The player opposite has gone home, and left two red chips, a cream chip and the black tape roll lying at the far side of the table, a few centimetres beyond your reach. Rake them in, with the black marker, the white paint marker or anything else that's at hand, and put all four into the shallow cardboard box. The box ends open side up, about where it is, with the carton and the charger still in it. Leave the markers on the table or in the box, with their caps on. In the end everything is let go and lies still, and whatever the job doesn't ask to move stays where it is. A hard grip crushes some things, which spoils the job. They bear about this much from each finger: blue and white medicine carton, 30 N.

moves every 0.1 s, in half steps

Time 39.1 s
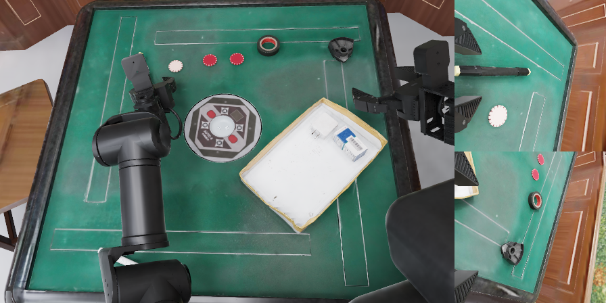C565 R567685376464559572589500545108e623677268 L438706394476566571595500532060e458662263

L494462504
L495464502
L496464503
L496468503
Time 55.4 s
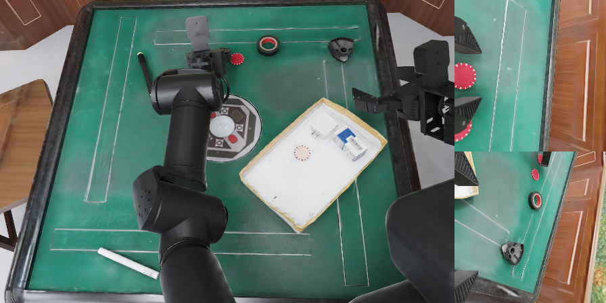C565 R567685376464559572589500545108e623677268 L474709419492567574599500510061e475645287

L501520498
L501514498
L501508498
L503504499500500500460
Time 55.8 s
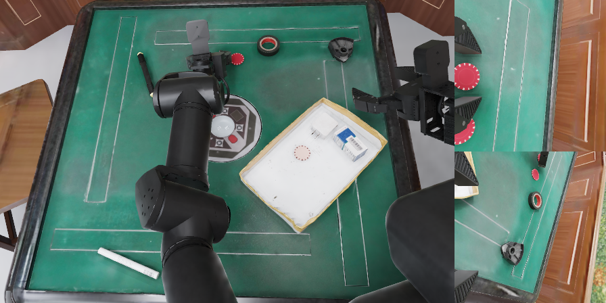C565 R567685376464559572589500545108e623677268 L474711418492567574599500510061e476645288

L503504499500500500460e493494501
L504504497498500499460e493494501
L495510496498502504464
L495508496497500501464
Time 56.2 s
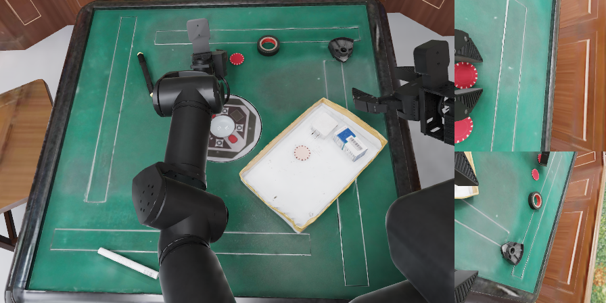C565 R567685376464559572589500545108e623677268 L474710419492566575600500510038e475644288

L500508496499500497464
L500496496
L500484496
L501472498
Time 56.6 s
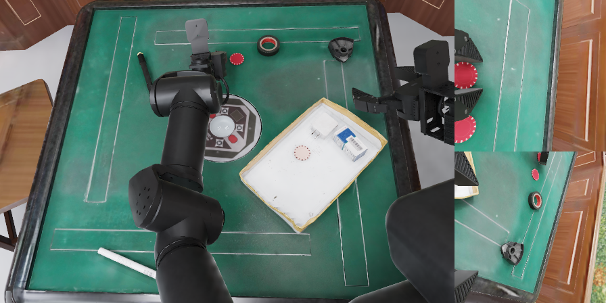C565 R567685376464559572589500545108e623677268 L474710418493567574599500510038e473644287

L502462505
L503458508
L501468507
L500476509
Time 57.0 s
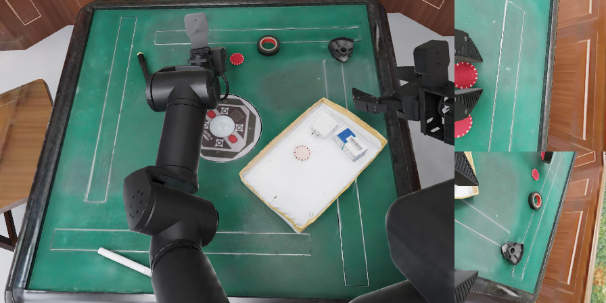C565 R567685376464559572589500545108e623677268 L474705417493568573600500510038e471644286

L501486507
L501486507
L501486507e494488504
L501486507
L496492505
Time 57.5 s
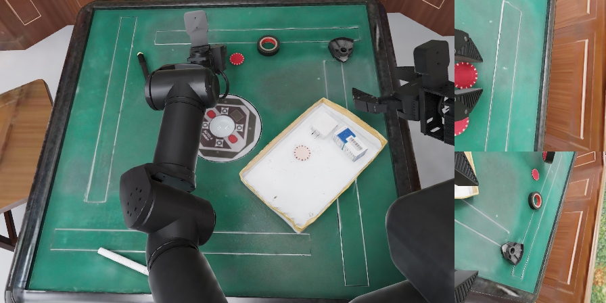C565 R567685376464559572589500545108e623677268 L474704418493567574600500510038e470643287

hold
hold
hold
hold
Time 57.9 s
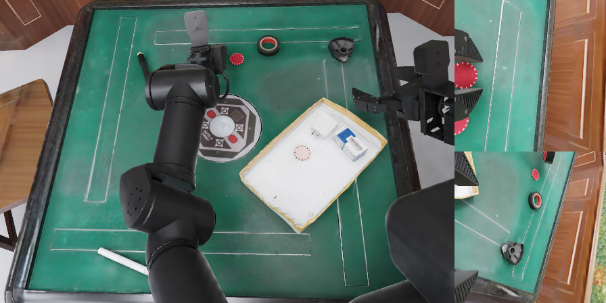C565 R567685376464559572589500545108e623677268 L475704418493567574600499510038e470643287

hold
hold
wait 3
L499496502e500498500
L499490502502500501490e495500497
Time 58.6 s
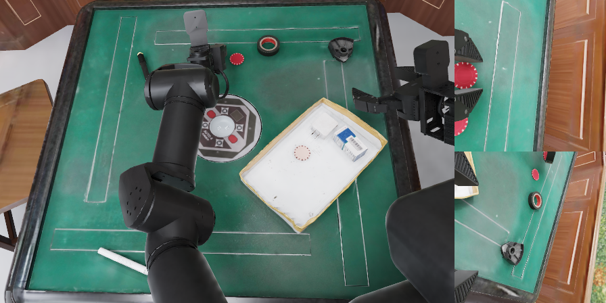C565 R567685376464559572589500545108e623677268 L474703418493567574600500510038e469643286

L501478503505500504490e486504491
L504470500508502506490e478508485
L512464497511504505490e472512480
L516464490511504505490e467514476
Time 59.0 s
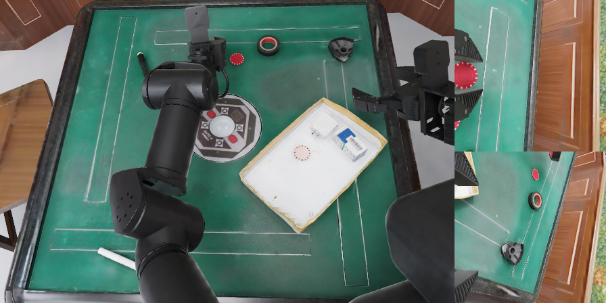C565 R567685376464559572589500545108e623677268 L474696418491562578599503510038e465644284

L525462483511506505490e463512471
L535462472511508505490e458512467
L544466459510510507490e455512464
L554474446508512506490e455512459
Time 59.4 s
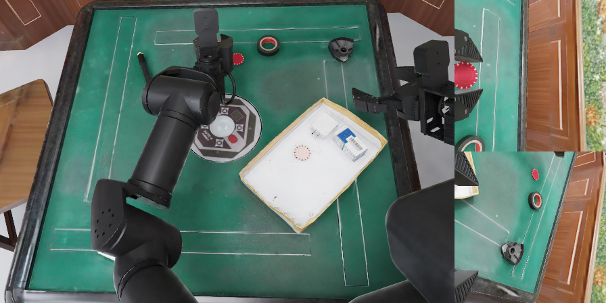C565 R567685376464559572589500545108e623677268 L480688412492555583600506506038e456646277

L564482433505514503490e454510457
L571492418502514501490e453508454
L576500403499514502490e454506452
L580508390497516501490e456504448
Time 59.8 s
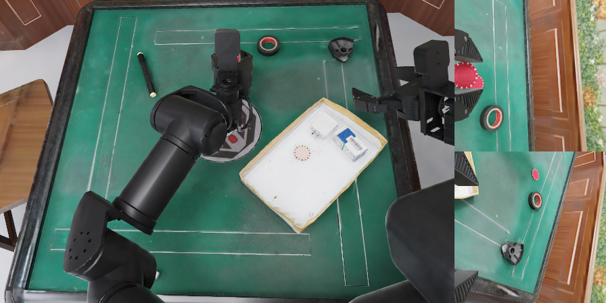C565 R567685376464559572589500545108e623677268 L491686398497554584600507499038e448647269

L581516379494516499490e456502447
L577520368492516498490e458498447
L575520363490516498490e463496447
L568520359486514496490e466496451
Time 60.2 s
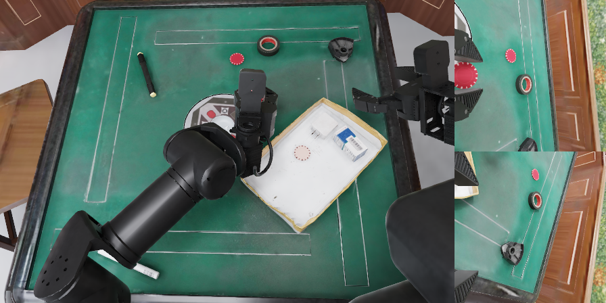C565 R567685376464559572589500545108e623677268 L506689370506559580599506488038e439646258

L562518363486512496490e469494453
L554516371486512496490e474492457
L548514379486512496490e477492460
L538508394488510497490e480492467
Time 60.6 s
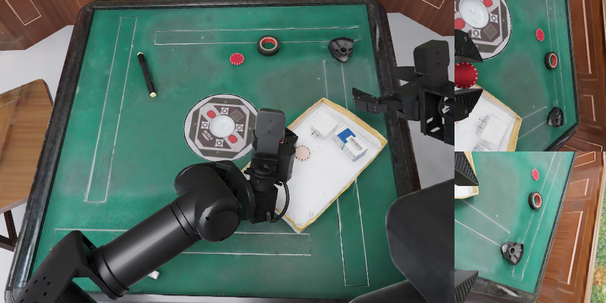C565 R567685376464559572589500545108e623677268 L515692345513566574598502481038e433645250

L531506411490508498490e486494474
L522504433492504498490e490496480
L514502460495502497490e494498489
L508500482e498500495
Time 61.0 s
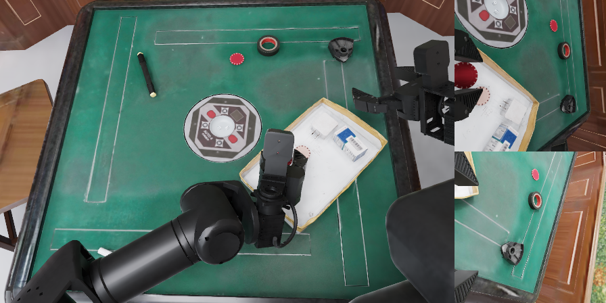C565 R567685376464559572589500545108e623677268 L518693334515569571598500479038e431644246

L503502493
L504502495
L504500497
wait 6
L500512500
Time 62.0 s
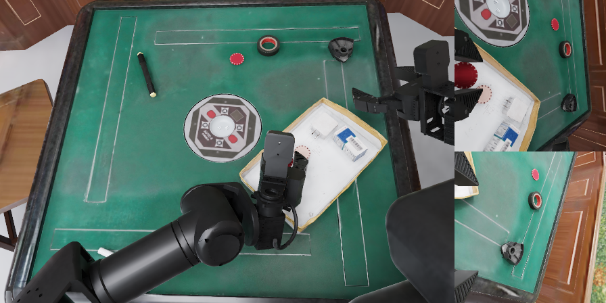C565 R567685376464559572589500545108e623677268 L519693334516569570598500478038e431644246

L500524500
L500534500
L501534498
L501530498
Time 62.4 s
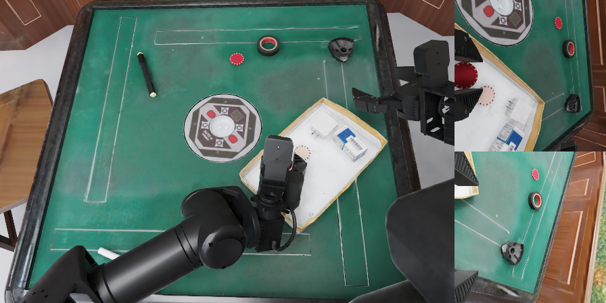C565 R567685376464559572589500545108e623677268 L519697334516569571598500478038e432645245

L499530497
L501532498
L501534498
L502534496
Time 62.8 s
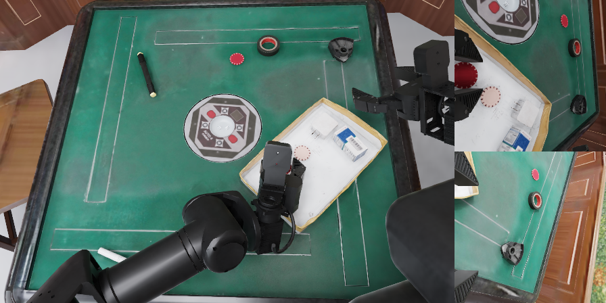C565 R567685376464559572589500545108e623677268 L519704334516569571598500478038e433648244

L499530497
L500524496
L501518498
L503510499500500500514
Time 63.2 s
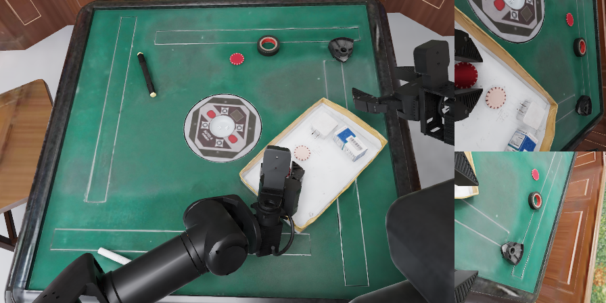C565 R567685376464559572589500545108e623677268 L519707334516569570598500478038e434649243

L501504498500500500513
L501502498500500500511
L501502498500500500505
hold
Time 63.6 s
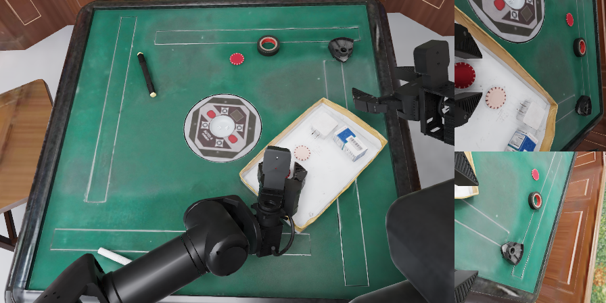C565 R567685376464559572589500545108e623677268 L519708334516569571598500478049e434649243

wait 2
L500490500
L500478500
L498466504
L497462507
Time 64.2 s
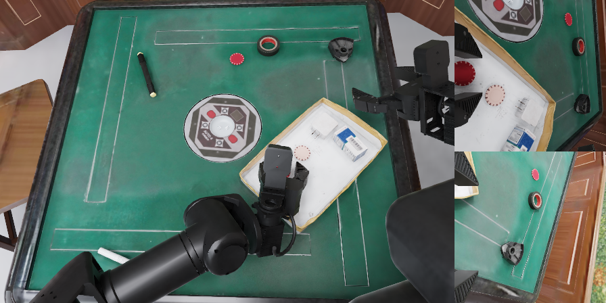C565 R567685376464559572589500545108e623677268 L519705333516570570598499478049e433648244

L497474505
L497474505502500501540
L496472503499500502540
L497464507502500501540
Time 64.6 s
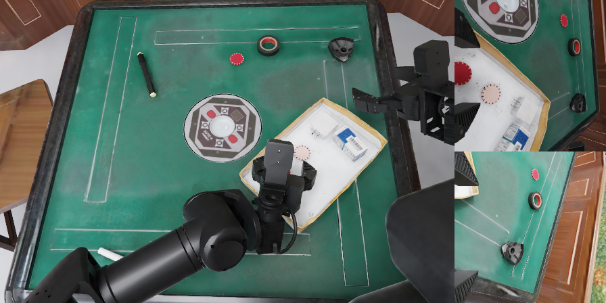C565 R567685376464559572589500545108e623677268 L519699333516570570598499478082e432646245

L497470507502500501532
L496484505502500501521
L497492505502500501512
L498496504
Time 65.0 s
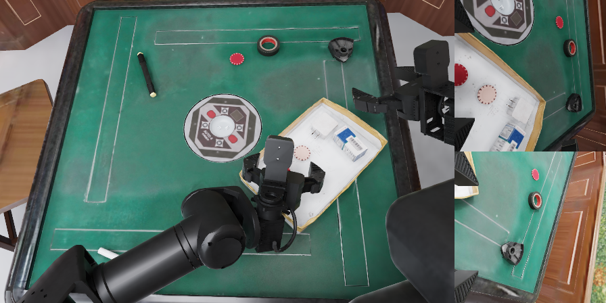C565 R567685376464559572589500545108e623677268 L519697333516570570598500478108e432645245

L498496504
L498496504
L498496504
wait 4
L459504516499490502500e492492489
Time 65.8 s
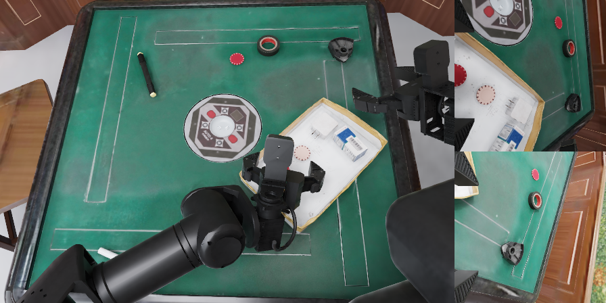C565 R567685376464559572589500545108e623677268 L518697334515570570598500479109e431644244

L353508551494466504500e472470465
L218496580491436505500e453440434
L289488556496452505500e467456452
L253462542501446503500e468446445
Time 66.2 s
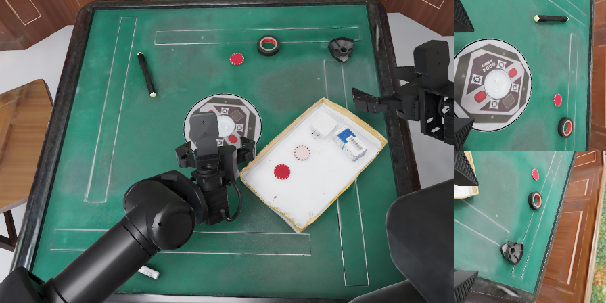C565 R567685376464559572589500545108e623677268 L477696345491573568599501511109e425635235

L186432521501430498500e466424427
L246436520505446504500e476442447
L312428501508460502500e486454458
L356444488505468498500e490462464
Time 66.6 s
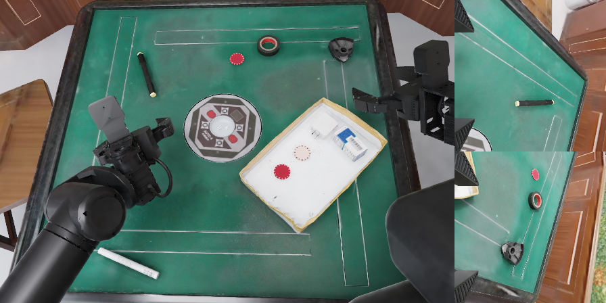C565 R567685376464559572589500545108e623677268 L435685347471573562591500542109e421626226

L392454494505476503500e495474478
L483494499
L501504498
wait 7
R493500501e498500504
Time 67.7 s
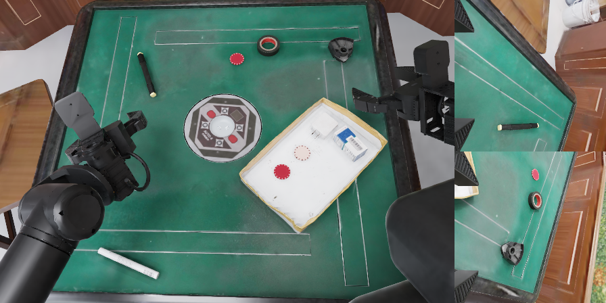C565 R567685376464559572589500545108e622677268 L422679346464571561586500551109e420622223

R475502506498496504500e495500511
R446504512498490508500e489500524
R419506517498486510500e484498534
R396508520495484511500e477496549
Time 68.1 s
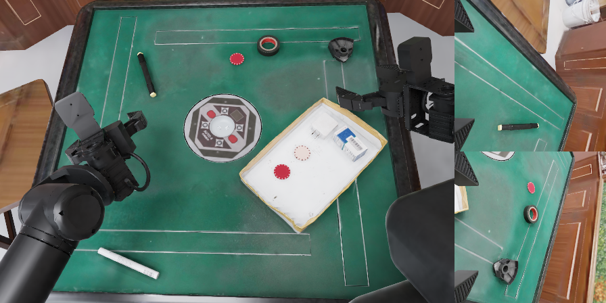C565 R555686378456558568586505551108e620677273 L422679346464571561586500551109e420622223

R377508522494482513500e472492560
R365508521494480513500e470488565
R356512515492478512500e466484568
R353514513493478510500e464478573
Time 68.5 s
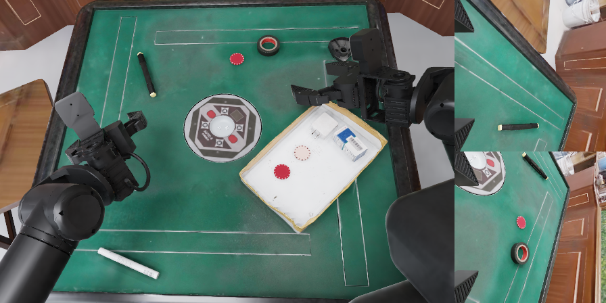C565 R528688381441556558577516562108e614674286 L422679346464571561586500551109e420622223

R357516513492480507500e464470578
R369524512492482503500e462464582
R384528517492486498500e462456582
R403536523492492494500e461450579
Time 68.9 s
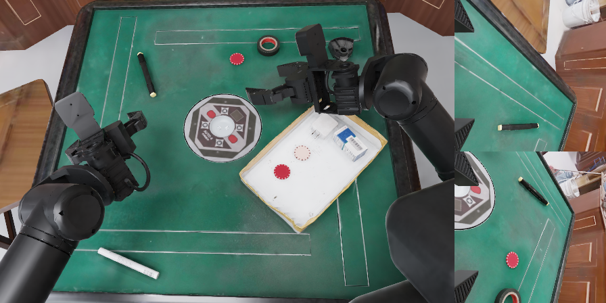C565 R504692383434558548569522569108e607669299 L422679346464571561586500551109e420622223

R428540537495496491500e463446575
R453542549497500488500e468442569
R479542563499506484500e470438565
R504534581501512483500e472436560
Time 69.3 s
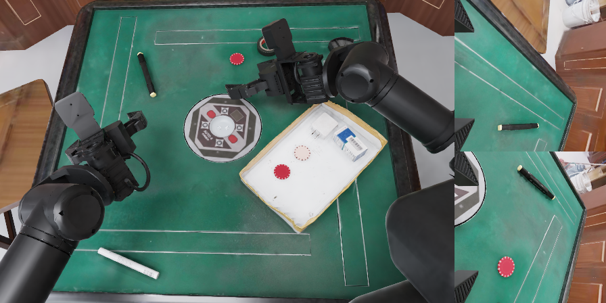C565 R493702393439565546572519567108e600656314 L422679346464571561586500551109e420622223

R527526594506516483500e475438553
R547516603508518482500e481440546
R559506605509520485500e482442538
R566494604510522487500e487448533
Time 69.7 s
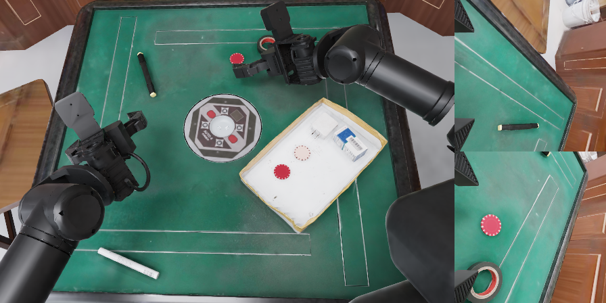C565 R500705410451568555580510559108e596646322 L422679346464571561586500551109e420622223

R568488596510520487500e487454527
R560484579510516489500e488462521
R547482560508514493500e493472514
R530488536504508495500e496482509
